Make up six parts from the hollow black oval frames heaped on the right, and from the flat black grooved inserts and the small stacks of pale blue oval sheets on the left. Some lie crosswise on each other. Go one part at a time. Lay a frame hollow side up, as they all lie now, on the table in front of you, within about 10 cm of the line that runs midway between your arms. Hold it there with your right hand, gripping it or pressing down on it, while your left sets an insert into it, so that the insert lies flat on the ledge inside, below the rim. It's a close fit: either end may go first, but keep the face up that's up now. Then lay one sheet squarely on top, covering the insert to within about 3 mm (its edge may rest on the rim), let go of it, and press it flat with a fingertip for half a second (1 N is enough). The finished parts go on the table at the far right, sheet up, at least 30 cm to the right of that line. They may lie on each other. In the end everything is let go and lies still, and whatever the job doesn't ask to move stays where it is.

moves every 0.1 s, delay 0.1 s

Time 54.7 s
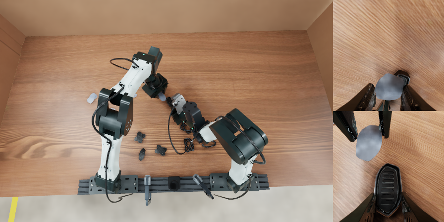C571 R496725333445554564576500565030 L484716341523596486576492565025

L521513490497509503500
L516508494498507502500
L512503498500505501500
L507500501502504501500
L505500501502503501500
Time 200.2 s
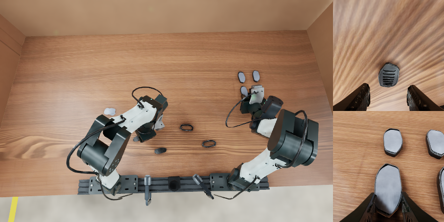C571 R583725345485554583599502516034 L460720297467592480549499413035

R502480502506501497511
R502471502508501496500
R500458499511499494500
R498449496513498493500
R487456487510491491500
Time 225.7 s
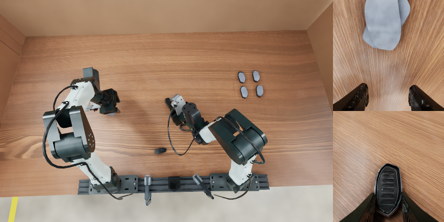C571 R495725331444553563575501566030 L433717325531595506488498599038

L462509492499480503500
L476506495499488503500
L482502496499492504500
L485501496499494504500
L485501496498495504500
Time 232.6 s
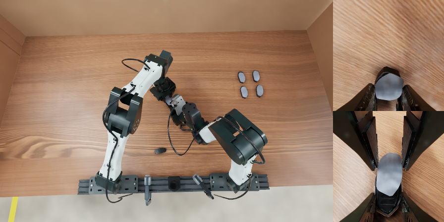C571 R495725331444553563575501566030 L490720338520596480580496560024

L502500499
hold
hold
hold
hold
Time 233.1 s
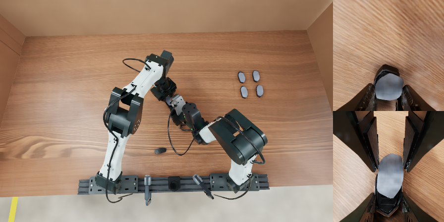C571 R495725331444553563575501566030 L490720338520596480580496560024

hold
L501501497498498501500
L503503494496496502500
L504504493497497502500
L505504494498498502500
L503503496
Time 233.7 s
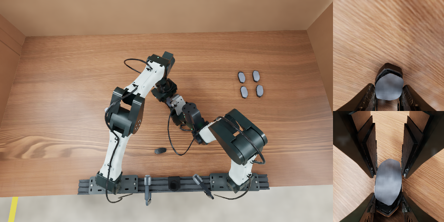C571 R495725331444553563575501566030 L491721336518596477580499560024

L501504497498498501500
L499503499498497501500
L499502499
hold
hold
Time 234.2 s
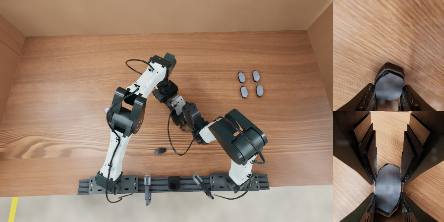C571 R495725331444553563575501566030 L492722335517595476580501560024

hold
L500499501500498500514
L500499500500499500505
hold
hold
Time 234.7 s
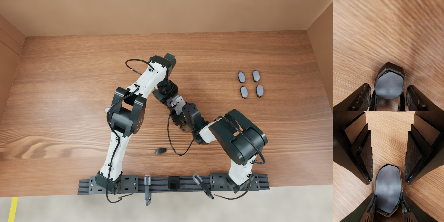C571 R495725331444553563575501566030 L492722335517595476579502562032

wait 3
L500494501502500499500
L499488502503500499500
L501485504504500498500
L503483506505500498500
L508484508506501497500
L512485510506502497500
L513486510506502497500
L513491507505503498500
L508499501502502499500
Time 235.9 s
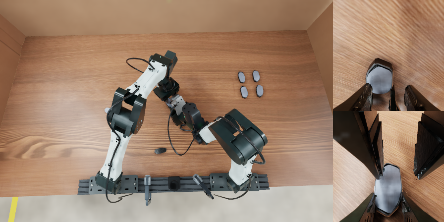C571 R495725331444553563575501566030 L494720337519596479579498561030

L505503501501501500500
L503506501499501500500
L502509501
L502511501
L501510500499501501500
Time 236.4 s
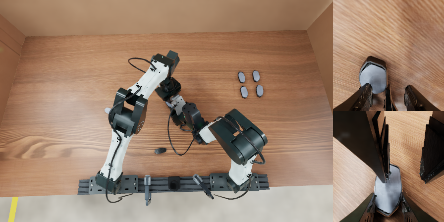C571 R495725331444553563575501566030 L495721337519596479580498560030

L501508499
L501506500
L502504501
L502503501
L502503501
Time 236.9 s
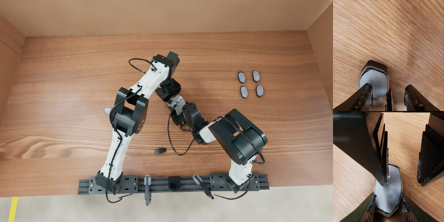C571 R495725331444553563575501566030 L495722337518596478580499560030

L501503500
L501503500
L500503499
L500502499
L499502499
L499502499
L500502499
L500502499
L499502499
L499502499
L500502499
L500502499
L500502499
L500502499
L500502499
L500502499
L500502499
R500496499 L500487500502500499500
R500491499501500501500 L500472500505500497500
R501491500 L499468502506501496500
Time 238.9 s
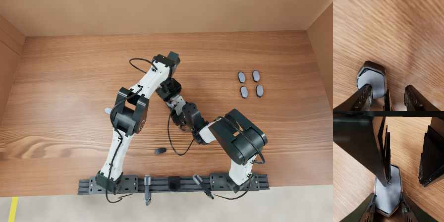C571 R495725331444554563575501566030 L496722337518596478580499560030

R501491501 L498464504507501496500
R500492501 L487447509511502494500
R499491501 L477432513514502493500
R499491501 L457438498514500494506
R499491501 L440453481511497496506
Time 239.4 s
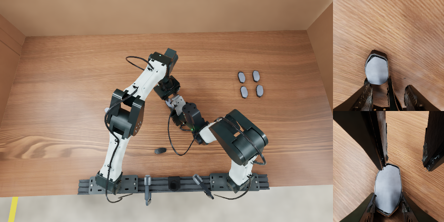C571 R495725331444554563575501566030 L492714337520596483581493558031

R498478503505500503500 L444479455505498499500
R496465506508500505500 L455497440501500500500
R503454507509502506500 L476504436499510500500
R510443510510504506500 L491504440499519500500
R532447510510509505500 L501496455501530499500
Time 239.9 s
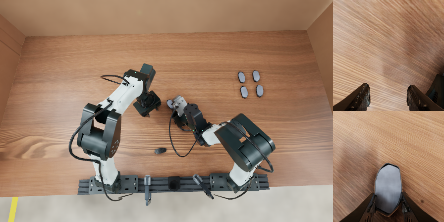C571 R498722328445555562575501566030 L473713316519596480582496557035

R553456509509513504500 L505491464502539498500
R567472506507516503500 L505487472502545497500
R569477505507516502500 L504487474502548498500
R567481505507515502500 L505488476502550498500
R567482505507514501500 L505489478501551498500
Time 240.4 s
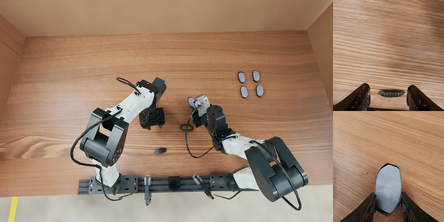C571 R524715327459554573588501548030 L476715302504595468600498508035

R567485505506513500500 L505490479501550499500
R568486504506513500500 L505491481501550499500
R568484506507513500500 L506492482500549499500
R569482507508513499500 L505493482500549500500
R570481508509513498500 L505496482500547500500
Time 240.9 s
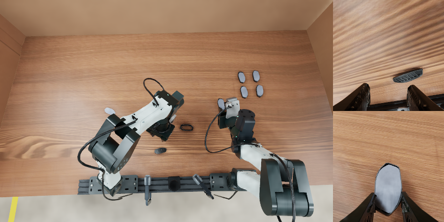C571 R556717326480557580597502523030 L481714292482594470584498445035

R572480508509513497500 L504498481500545501500
R572482508509512496500 L501500482499540502500
R573482511509510496500 L500502485500535501500
R568485514509507495500 L499502490501527500500
R564488514509505495500 L499502492501522500500
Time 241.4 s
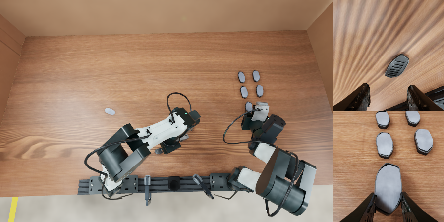C571 R586720323500557582600503497030 L485716284465592482542498409035

R547495513508501495500 L499500495501516499500
R535498514508499494500 L499499497501512498500
R521496515507498495500 L498498499501506498500
R515493515505498496500 L498496500501503498500
R513492513504499496500 L499495501
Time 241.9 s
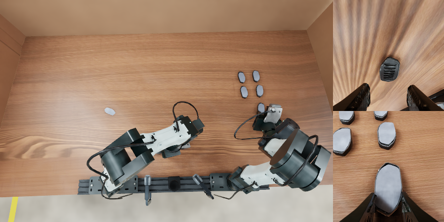C571 R599725323504556583600504493030 L486718282461591488525498403035

R513495512503499497500 L499495500
R512496510503500497500 L499502500
R512498509502501498500 L500508500501500497500
R511498507502501498500 L499505500
R511498507501502498500 L498502499
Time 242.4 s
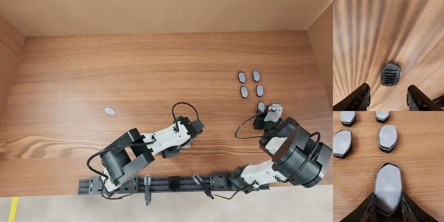C571 R600725325502555584600504495030 L486720282462592490524499403035

R511498506501502498500 L498500499
R511498506501502497500
R511498506501502497500
R511498506501502498500
R511498506501502498500
R511498506501502498500
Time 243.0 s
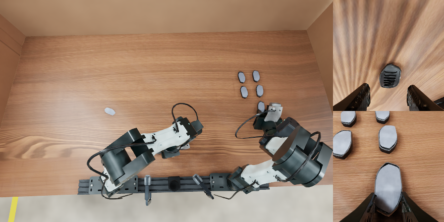C571 R600725325502554584600504496030 L486721282462592490524499403035

R511498506501502498500 L501498501
R511498506501502498500 L501498501
R511498506501502498500 L501498500
R511498506501502498500 L501498500
R511498506501502498500 L501498500
R511498506501502498500 L501497500
R511498506501502498500 L501498501
R511498506501502497500 L501498501
R511498506501502497500
R511498506501502498500
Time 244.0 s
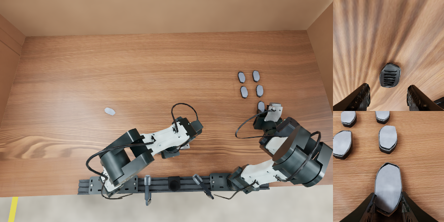C571 R600725325502554584600504496030 L486720282463592490523499403035

R511498505501502498500
R511498506501502498500 L499503500500500500511
R511498506501502498500 L498507499500500500511
R511498506501502498500 L497510498500500501505
R511498505501502498500 L497510498
R511498506501502498500 L497510499
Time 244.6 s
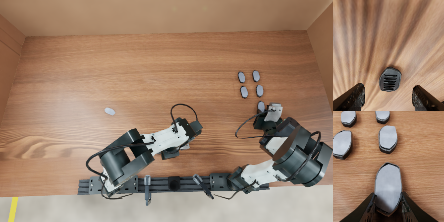C571 R600725325502554584600504496030 L486722282464593491523499403045

R511498506501502498500 L497510499
R511498505501502497500 L496508498
R511498505501502497500 L496507497
R511498505500502498500 L496507497498499503500
R511498505501503498500 L496507498
R511497506501503497500 L496507498
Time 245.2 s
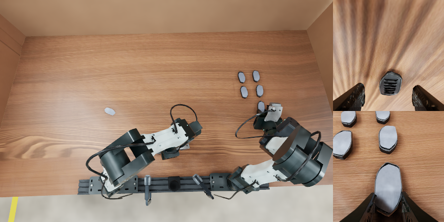C571 R600725325501554584600504496030 L486723282465593491523500403045

R510498504500503498500 L497506498
R508498503 L498504498
R508498503 L499502499
R507498503
R505498502
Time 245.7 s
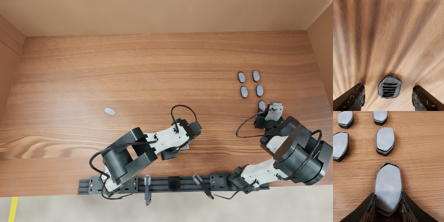C571 R601725326503554584600503495030 L485724282463592490523499403045

R503498501
R502498501
R501498501
R500498501
R500498501
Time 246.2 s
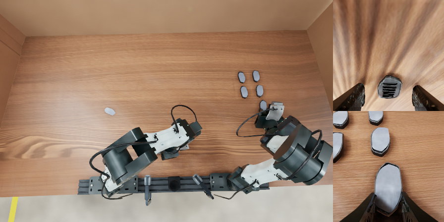C571 R602725326505555584600502493030 L485724282463592490524499403045

R500498501
R500498501
R499498501
R500498501
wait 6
L500500500500500500472
L500500500500500500472
L500500500500500499487
hold
hold
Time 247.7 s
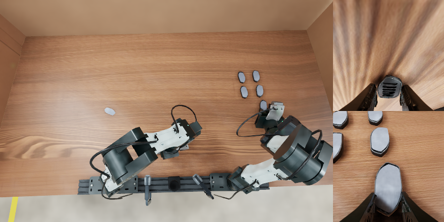C571 R602725326505555584600502493030 L485724282462592490524499403022

hold
L500500500500500499506
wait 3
R500500500 L501483500501500498500
R500502500 L502466501502500497500
R500502500500499500521 L496461505502493496500
R499502500500499500521 L495461512504485493500
R501489502503499497511 L485469527505468492500
R503477503506499495500 L475474536505454493500
R502465501509499492500 L471479545507444493500
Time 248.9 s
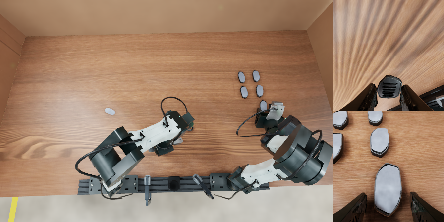C571 R603724327505554584600501493050 L477716285465592481544498410022

R499461496509499491500 L473481548508441494500
R476473491506491494500 L482482553510439494500
R455486488502483496500 L489483558510438495500
R437500485498471498500 L499488561509437497500
R428504484498463498500 L506491562508436498500
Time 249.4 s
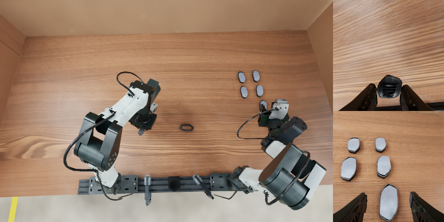C571 R599711325504546589600493499050 L462712305490595472595502470022

R423505484499458497500 L513491562507438498500
R421504484501455497500 L516490564508440498500
R421502485502454497495 L515490558508450498500
R424497487505454496495 L514490551507460498500
R428490490508454496500 L511490540505474498500
